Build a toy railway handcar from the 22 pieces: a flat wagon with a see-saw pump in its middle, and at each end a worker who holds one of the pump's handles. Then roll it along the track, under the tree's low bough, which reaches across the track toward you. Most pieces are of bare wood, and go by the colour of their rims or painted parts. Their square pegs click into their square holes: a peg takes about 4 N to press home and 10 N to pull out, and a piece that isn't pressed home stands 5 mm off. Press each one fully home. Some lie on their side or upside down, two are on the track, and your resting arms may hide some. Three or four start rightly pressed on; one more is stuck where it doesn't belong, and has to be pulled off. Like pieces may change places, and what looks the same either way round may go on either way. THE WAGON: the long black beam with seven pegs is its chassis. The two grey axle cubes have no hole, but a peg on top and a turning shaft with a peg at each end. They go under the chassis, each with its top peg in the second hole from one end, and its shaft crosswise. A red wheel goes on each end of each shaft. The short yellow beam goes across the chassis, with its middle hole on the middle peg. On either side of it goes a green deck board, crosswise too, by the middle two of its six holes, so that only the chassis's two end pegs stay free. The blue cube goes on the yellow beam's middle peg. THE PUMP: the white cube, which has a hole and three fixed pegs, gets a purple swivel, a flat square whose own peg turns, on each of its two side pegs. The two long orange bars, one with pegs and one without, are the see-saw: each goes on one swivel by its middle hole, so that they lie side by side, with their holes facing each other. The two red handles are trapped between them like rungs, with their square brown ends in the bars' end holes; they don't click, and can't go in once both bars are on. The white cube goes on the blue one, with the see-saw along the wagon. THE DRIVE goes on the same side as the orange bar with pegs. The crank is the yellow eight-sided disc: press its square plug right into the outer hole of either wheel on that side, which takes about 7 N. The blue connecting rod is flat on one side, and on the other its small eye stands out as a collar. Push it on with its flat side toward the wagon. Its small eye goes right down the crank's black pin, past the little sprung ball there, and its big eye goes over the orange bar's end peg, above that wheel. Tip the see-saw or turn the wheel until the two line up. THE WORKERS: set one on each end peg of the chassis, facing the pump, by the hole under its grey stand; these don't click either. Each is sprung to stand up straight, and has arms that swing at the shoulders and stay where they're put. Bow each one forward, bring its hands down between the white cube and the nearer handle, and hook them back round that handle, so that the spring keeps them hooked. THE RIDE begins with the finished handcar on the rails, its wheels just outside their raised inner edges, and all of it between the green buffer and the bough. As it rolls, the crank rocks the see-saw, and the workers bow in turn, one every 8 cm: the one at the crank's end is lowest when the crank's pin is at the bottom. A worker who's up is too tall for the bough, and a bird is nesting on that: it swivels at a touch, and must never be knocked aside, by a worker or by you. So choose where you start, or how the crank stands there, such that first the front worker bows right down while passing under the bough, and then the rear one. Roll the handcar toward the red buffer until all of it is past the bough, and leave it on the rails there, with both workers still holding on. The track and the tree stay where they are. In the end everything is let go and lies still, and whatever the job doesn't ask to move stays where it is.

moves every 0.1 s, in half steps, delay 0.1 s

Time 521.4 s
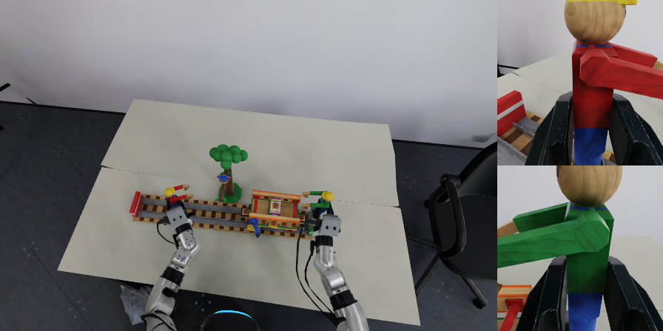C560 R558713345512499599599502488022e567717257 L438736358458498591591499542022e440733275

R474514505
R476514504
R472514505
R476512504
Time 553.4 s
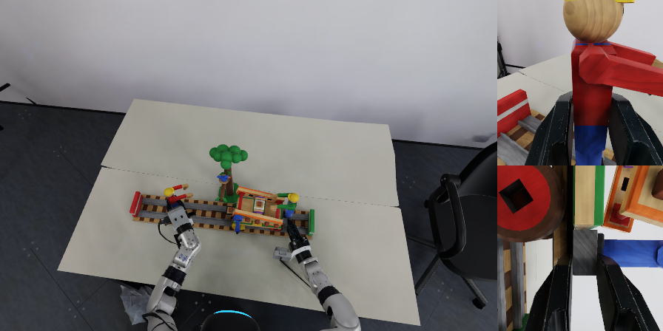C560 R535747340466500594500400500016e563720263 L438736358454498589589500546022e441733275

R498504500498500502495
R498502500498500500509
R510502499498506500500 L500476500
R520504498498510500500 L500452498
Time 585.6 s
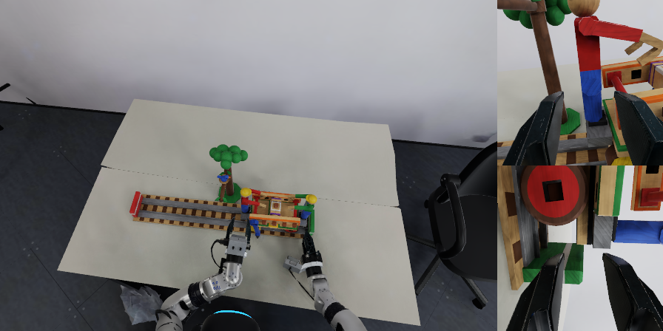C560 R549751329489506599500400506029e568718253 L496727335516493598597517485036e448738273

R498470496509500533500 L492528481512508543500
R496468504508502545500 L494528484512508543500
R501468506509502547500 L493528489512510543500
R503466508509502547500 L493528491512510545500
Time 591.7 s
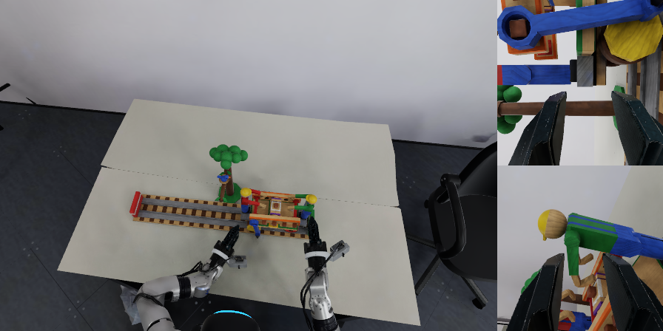C560 R549717331500503600524597497029e556738247 L494748336552501585500600498034e437725281

R500496500 L511500531
L509502527
L510500525
L512500523
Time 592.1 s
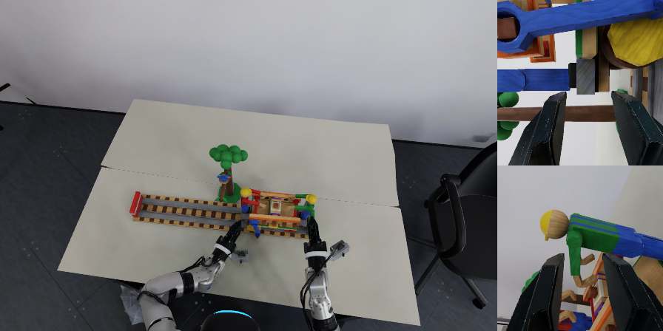C560 R549716331500503600524597498029e556738247 L496748340552501585500600499034e440725282

L508498521
L506500520
L508498519
L512498519
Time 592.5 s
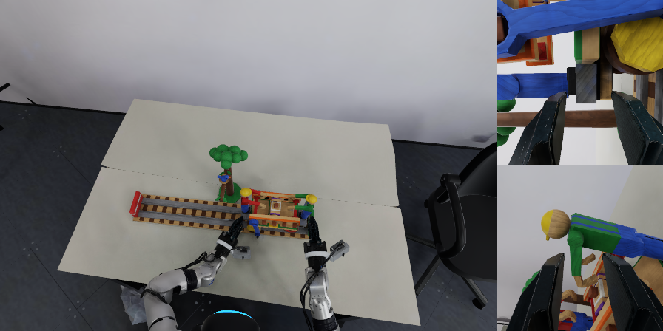C560 R549716331500502600524597498029e556738247 L497749344552501585499600499034e442725283

L510498515
L505498510
L501498506
L502496504
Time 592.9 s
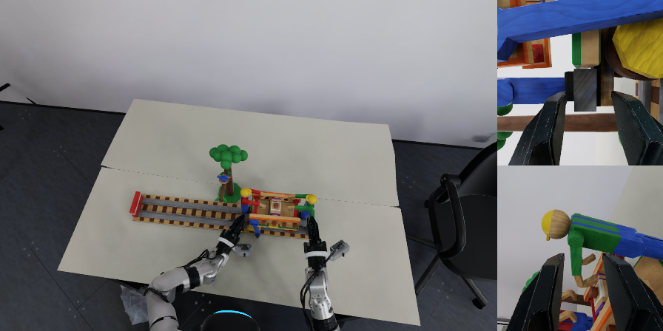C560 R549716331500502600524597498029e556738247 L498749345552502585499600498034e444725284

L502496504
L502496504
L502496504
L502496504
hold
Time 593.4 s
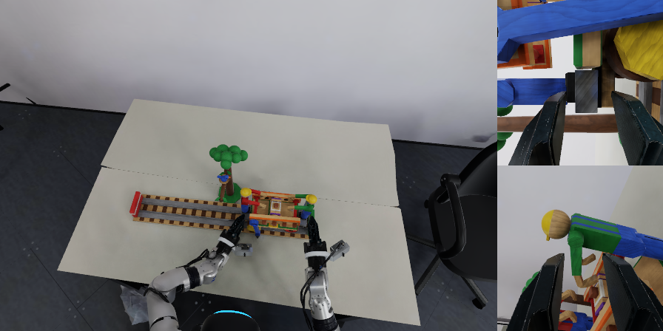C560 R549716331500502600524597498029e556738247 L498749345552502585500600498034e444725284

hold
hold
hold
L500500500502502500495
L500502500502500500495
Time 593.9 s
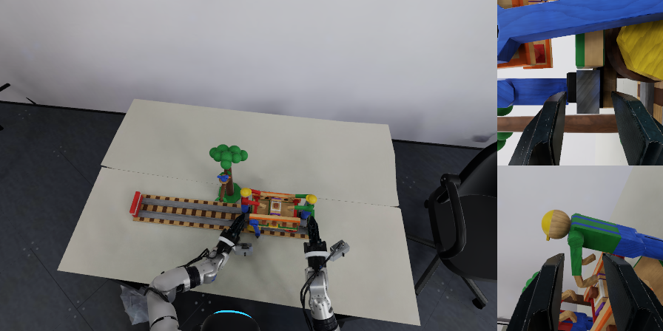C560 R549716331500502600524597498029e556738247 L498748346552501585500600498033e444725284

L500500500502500500495
L500500500500500500495
L498502500500500500495
L498502500500500500495
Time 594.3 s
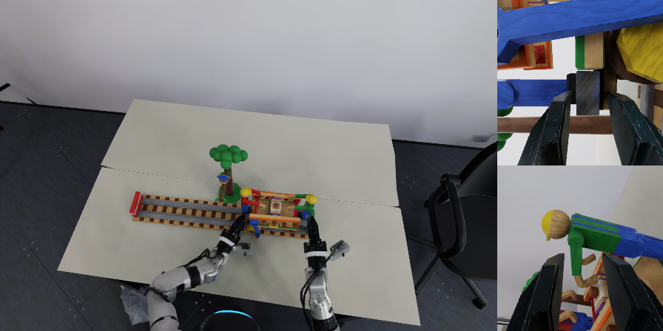C560 R549716331500502600524597498029e556738247 L498748346552501585500600499026e444725284

L498500500500500502495
L498500500500500502495
L498500498500500500495
L498500498502500500495
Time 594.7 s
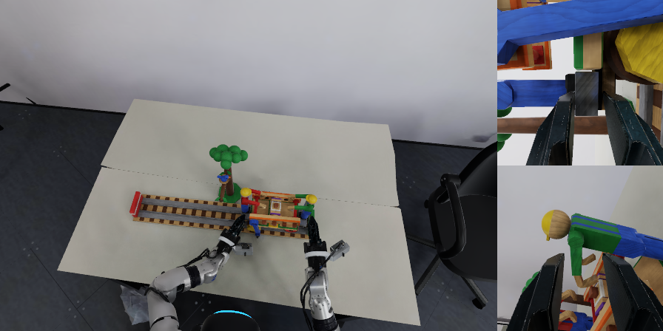C560 R549716331500502600524597498029e556738247 L498749346553501585500600499020e444725284

L498500498500500500495
L498502500500500502495
L498504500500500502495
L498504498500500502495
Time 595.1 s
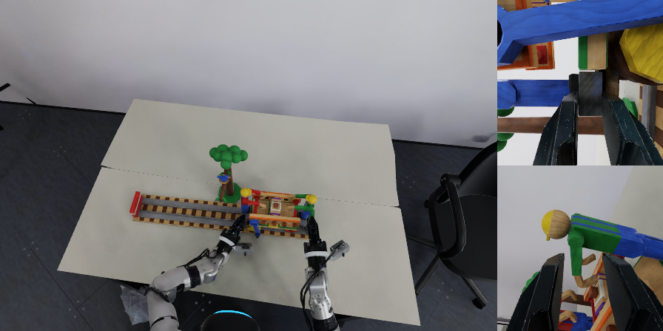C560 R549716331500502600524597498029e556738247 L499748346553500585501600499016e444725284

L498504498500500502495
L502504498500500502495
L508504497498500502509
L508504497
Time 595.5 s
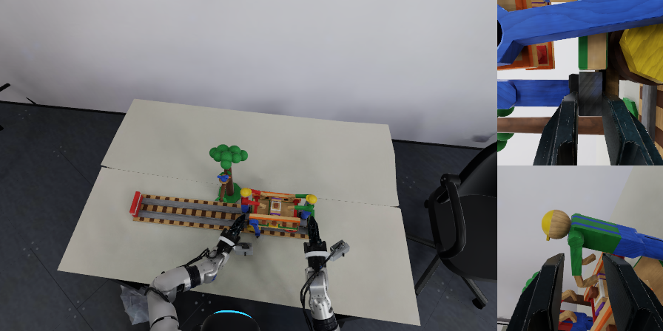C560 R549716331500502600524597498029e556738247 L499748346552500585501600499016e444725284

L506504497
L502504498
L502504498
L502504498
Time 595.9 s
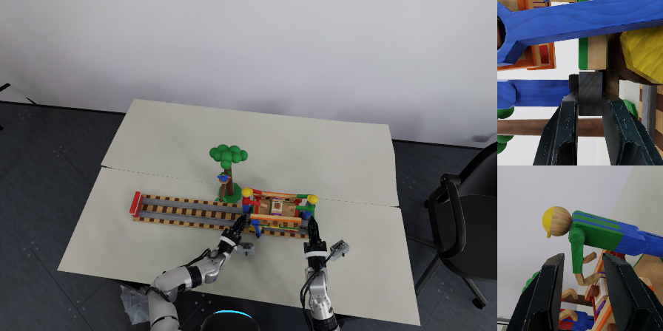C560 R549716331500502600524597498029e556737248 L500748346552501585500600499016e445725285

L502504498
L502504498
L502504498
L500504498
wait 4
R497500510498498500500
R494498519498496500500
R491504527496494500500
R488510525492492501500e480508526
R490510519494492501500e474514521
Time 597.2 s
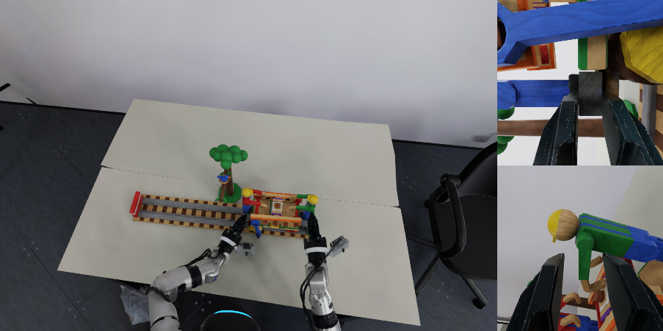C560 R549715335498503600525597498029e556737251 L500748346553501585500600499016e445725285

R495508515494494503500
R499506514
R494504517496496500500
R493506513e476510518
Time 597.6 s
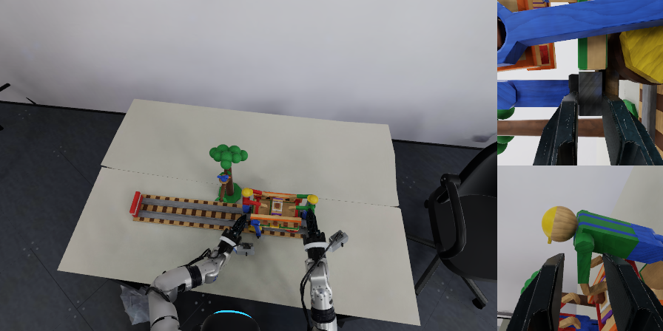C560 R548715338496504600525597497029e552738254 L499748346553501585500600499016e445725285

R491508515e470512519
R495506515
R499504512
R495506507
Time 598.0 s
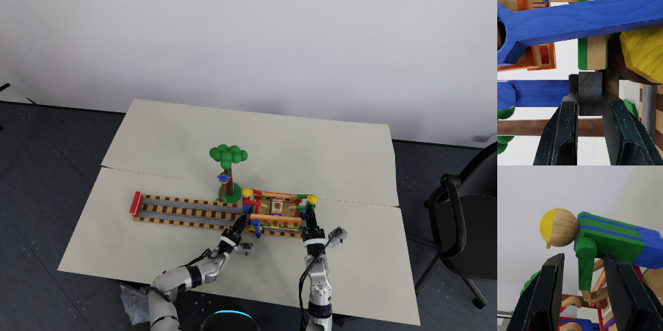C560 R548715340495505600525597496029e550739257 L499748346553501585500600499016e445725285

R494504503
R492502501
R492502501
R492502501
R492502501
R494502501
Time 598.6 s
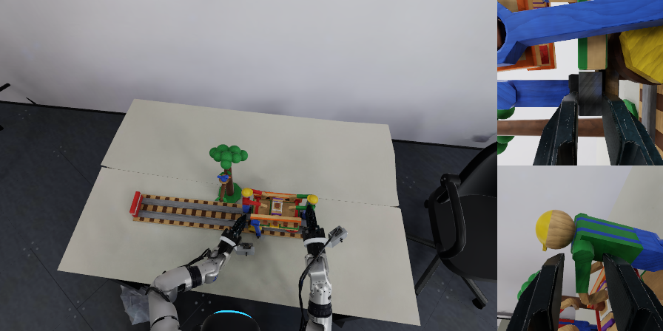C560 R548716340495506600525597496029e550739257 L499748346553501585500600499016e445725285

R494502501
R494502501
R496502500
R496502500
R496502500
R496500500
R496500500
R496500500
R496502500
R496500500
hold
R496500500500498500495
R496500500500498500495
R496500500500498500494
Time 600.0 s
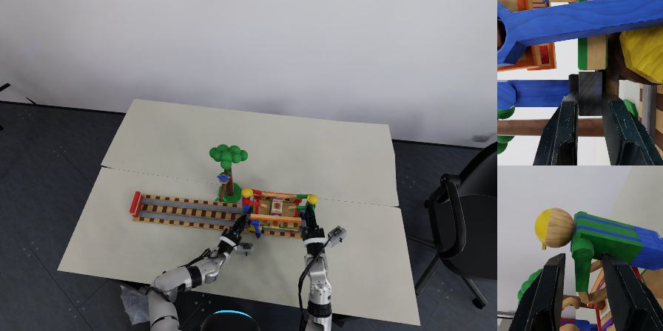C560 R547716340494506600525597496024e549739257 L499748346552501585500600499016e445725285

R498500500500498500494
R498500500500498500494
R498500500500500500494
R500500500500500502494
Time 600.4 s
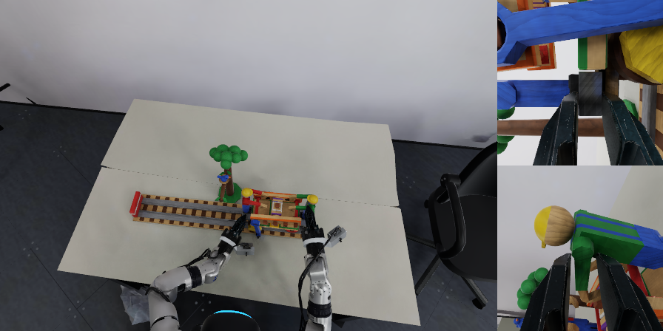C560 R547716340494506600525597496017e549739257 L499748346552501585500600499016e445725285

R500500500500500500494
R500500500500500500495
R500502500500500500495
R500502500500500500495
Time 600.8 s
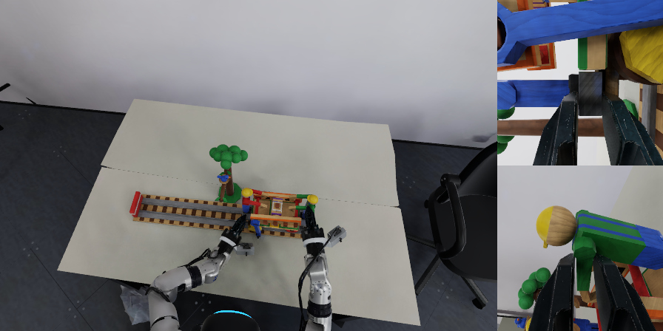C560 R547716340494505600525597496013e549739257 L499748346552501585500600499016e445725285

R500502500500500500495
R500502500500500502507
hold
hold
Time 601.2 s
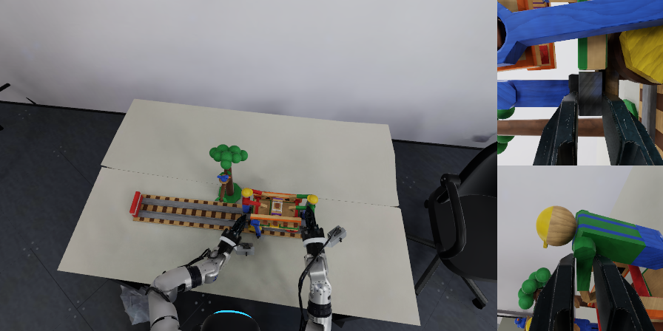C560 R547716340494505600525597496012e550739257 L499748346552501585500600499016e445725285

hold
R494502501499500488500
R488504503496500476500
R482506504495500466500
R482508502495500464500e493500509
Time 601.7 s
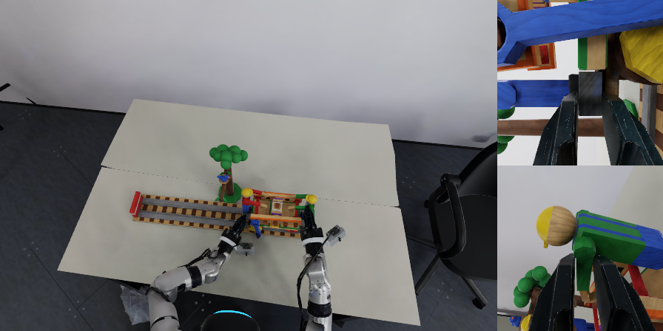C560 R546716340494506600531595496012e550739257 L499748346552501585500600499016e445725285

R482508502495500464500e491502509
R484508502495500464500
R488510501492500463500
R484510502492500463500
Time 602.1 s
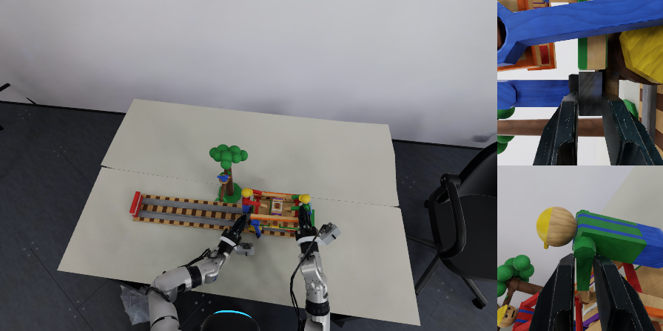C560 R543717341495510599551586494012e549738258 L499748346552501585500600499016e445725284

R486510501493500465500
R488510501495500468500
R490510501495500468500
R490510503495502468500
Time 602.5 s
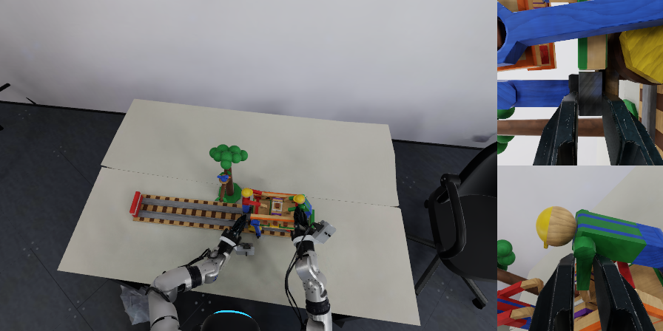C560 R540718341497514599566574492012e551737259 L499748346552501585500600499016e445725284

R492510503495502468500
R494510501495502468500
R496508500497500468500
R494510501497500470500
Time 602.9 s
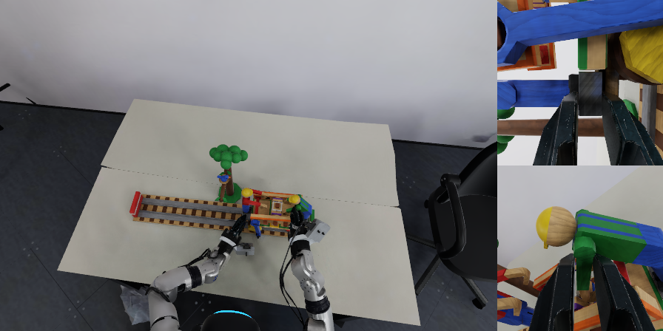C560 R538720341499517599577563490012e552736260 L499748346552501585500600499016e445725284

R494510503495502470500
R496510502495502472500
R498508500495502470500
R502506500497502470500
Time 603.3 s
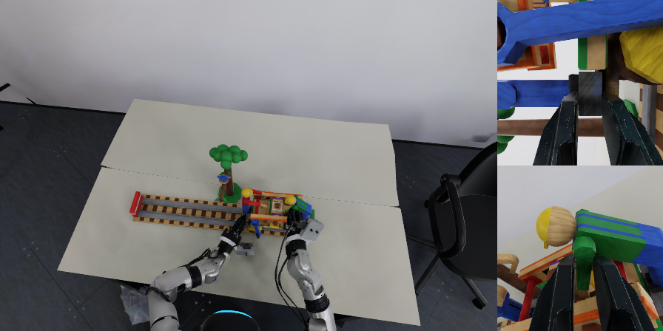C560 R537722341501520598587548489012e553735261 L499748346552501585500600499016e445725284

R502504500497502468500
R504504502497502468500
R504500502498502478500
R506498501499502488500
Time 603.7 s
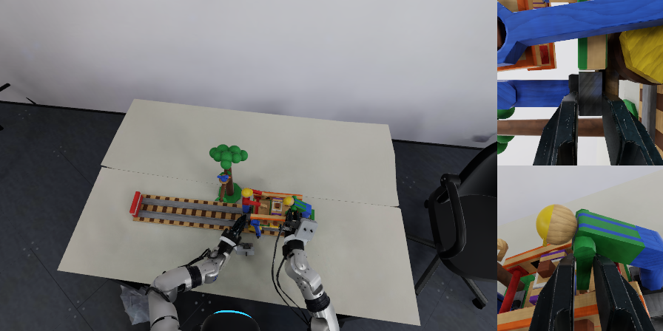C560 R536723341504521598594533489012e554733261 L499748346552501585500600499016e445725284

R508496499
R508496499
R508496501
R508496501
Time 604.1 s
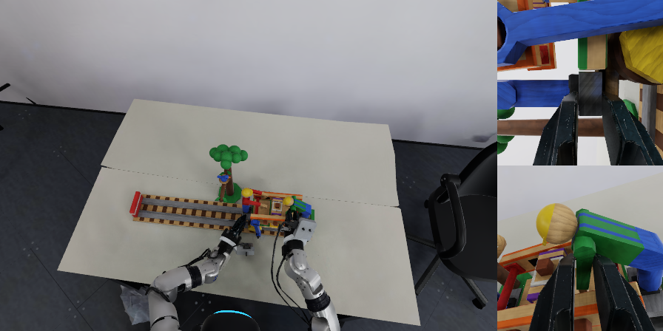C560 R536723341504522598594532489012e555733262 L499748346552501585500600499016e445725284

R508496501
R508496501
R508496501
R508496501
R508496501
R506498501
R504498500
hold
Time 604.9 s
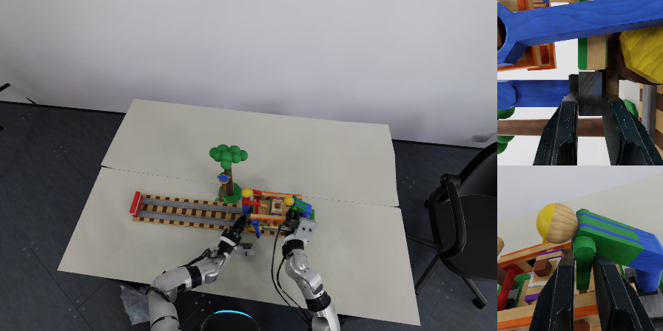C560 R536723341505522598594531489012e555733262 L499748346552501585500600499016e445725284

hold
R504496500503500488500
R506496497506498475500
R506498497503498466500
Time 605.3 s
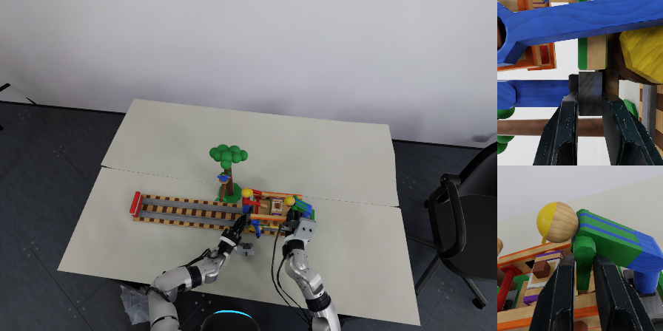C560 R537722341506520598596526489012e556732262 L499748346553501585500600499016e445725284

R502504498499500466500
R500504498495500470500
R504500498495500474500
R506498497497500490500
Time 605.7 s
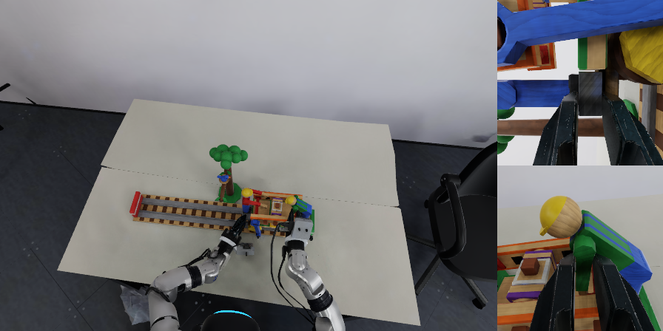C560 R538721341509519598599508489012e557730262 L499748346553501585500600499016e445725284

R506496497498500504500
R506494497501498514500
R506494497502498518500
R504496500501500514500
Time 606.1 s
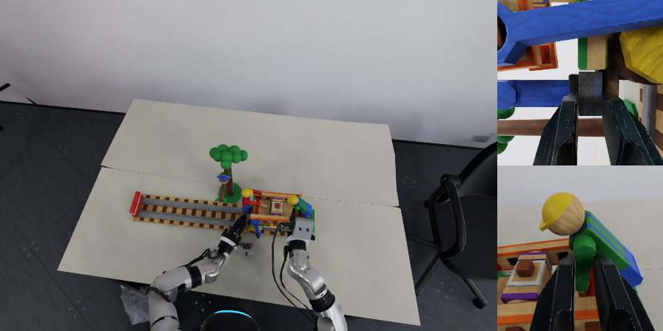C560 R539720341508519598599511489012e558729262 L499748346553501585500600499016e445725284

R502498500501500508500
hold
hold
hold
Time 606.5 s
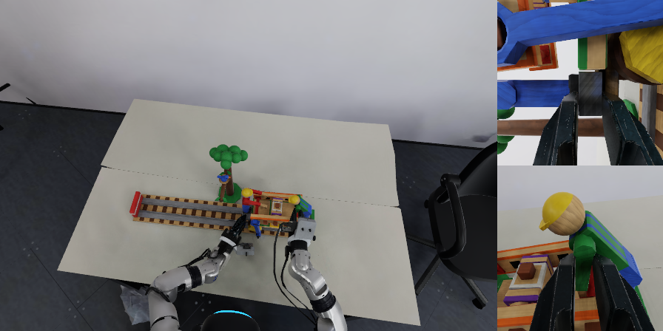C560 R539720341508518598599513489012e558729261 L499748346553501585500600499016e445725284

R500500500500500502519
R500498500500500502519
R498500500500500500512
hold
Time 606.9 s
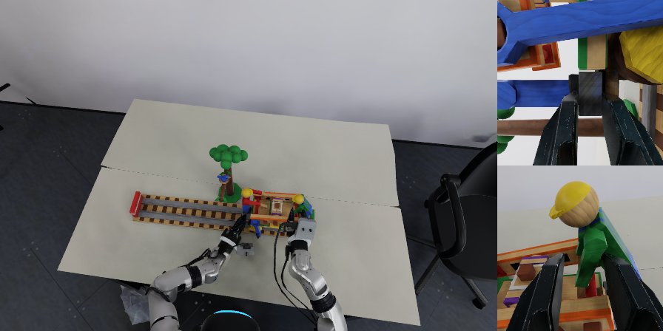C560 R539720341508518598598514489029e558729261 L499748346553501585500600499016e445725284

hold
hold
R497498486
R495496474
R495494466
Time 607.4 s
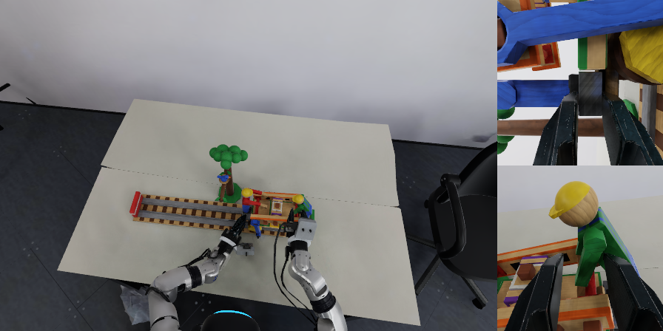C560 R539720339508518598598514489030e559730260 L499748346553501585500600499016e445725284

R497492470
R497492474
R498496484
R501498486
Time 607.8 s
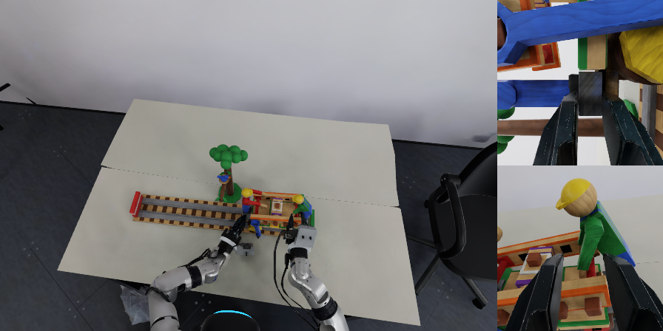C560 R539718335508518598598514489030e560730258 L499748346553501585500600499016e445725284

R501498486
R500498482
R500498482
R501500486
